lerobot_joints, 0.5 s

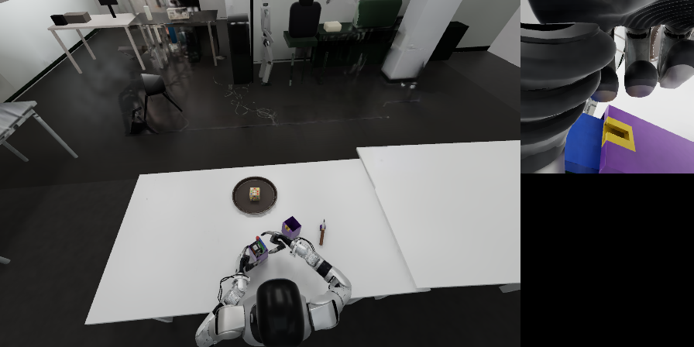R joints -24 -45 43 -5 24 1 12, 288 6 122, -32 90 -30, -93 -36 -9, 72, tips -14 -60 135, -14 -148 128, 4 -79 86, 19 -84 84, 33 -87 74. L joints 12 34 -38 -34 -8 34 35, 264 69 60, 46 -80 -39, 87 50 0, 69, tips -18 59 138, -20 143 132, -1 79 85, 14 83 83, 28 83 77. Camera -73 42 1062, 64 -2 -77, -6 -100 -2
{"right_j1.pos": -23.8, "right_j2.pos": -45.2, "right_j3.pos": 42.7, "right_j4.pos": -5.1, "right_j5.pos": 24.2, "right_j6.pos": 1.2, "right_j7.pos": 11.8, "right_grip.pos": 85, "right_thumb_x.pos": -13.8, "right_thumb_y.pos": -60.3, "right_thumb_z.pos": 134.6, "right_index_x.pos": -14.1, "right_index_y.pos": -148.4, "right_index_z.pos": 128.2, "right_middle_x.pos": 3.8, "right_middle_y.pos": -79.4, "right_middle_z.pos": 85.9, "right_ring_x.pos": 18.6, "right_ring_y.pos": -83.6, "right_ring_z.pos": 83.7, "right_little_x.pos": 33.3, "right_little_y.pos": -87.4, "right_little_z.pos": 73.7, "left_j1.pos": 12.5, "left_j2.pos": 34.1, "left_j3.pos": -37.9, "left_j4.pos": -33.6, "left_j5.pos": -7.6, "left_j6.pos": 34.0, "left_j7.pos": 35.2, "left_grip.pos": 81, "left_thumb_x.pos": -18.2, "left_thumb_y.pos": 58.8, "left_thumb_z.pos": 137.8, "left_index_x.pos": -20.2, "left_index_y.pos": 142.8, "left_index_z.pos": 131.5, "left_middle_x.pos": -1.0, "left_middle_y.pos": 79.2, "left_middle_z.pos": 85.1, "left_ring_x.pos": 13.9, "left_ring_y.pos": 82.6, "left_ring_z.pos": 83.2, "left_little_x.pos": 28.3, "left_little_y.pos": 82.8, "left_little_z.pos": 76.7}

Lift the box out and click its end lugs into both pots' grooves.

{"right_j1.pos": -22.8, "right_j2.pos": -43.5, "right_j3.pos": 41.2, "right_j4.pos": -5.4, "right_j5.pos": 24.7, "right_j6.pos": 2.4, "right_j7.pos": 12.0, "right_grip.pos": 89, "right_thumb_x.pos": -13.7, "right_thumb_y.pos": -60.7, "right_thumb_z.pos": 134.6, "right_index_x.pos": -14.0, "right_index_y.pos": -148.0, "right_index_z.pos": 128.4, "right_middle_x.pos": 3.8, "right_middle_y.pos": -79.4, "right_middle_z.pos": 86.0, "right_ring_x.pos": 18.6, "right_ring_y.pos": -83.6, "right_ring_z.pos": 83.9, "right_little_x.pos": 33.3, "right_little_y.pos": -87.4, "right_little_z.pos": 73.7, "left_j1.pos": 12.6, "left_j2.pos": 33.9, "left_j3.pos": -37.7, "left_j4.pos": -33.9, "left_j5.pos": -7.9, "left_j6.pos": 35.2, "left_j7.pos": 35.4, "left_grip.pos": 32, "left_thumb_x.pos": -18.3, "left_thumb_y.pos": 58.4, "left_thumb_z.pos": 137.8, "left_index_x.pos": -20.1, "left_index_y.pos": 142.5, "left_index_z.pos": 131.7, "left_middle_x.pos": -1.0, "left_middle_y.pos": 79.2, "left_middle_z.pos": 85.1, "left_ring_x.pos": 13.9, "left_ring_y.pos": 82.6, "left_ring_z.pos": 83.3, "left_little_x.pos": 28.3, "left_little_y.pos": 82.8, "left_little_z.pos": 76.7}
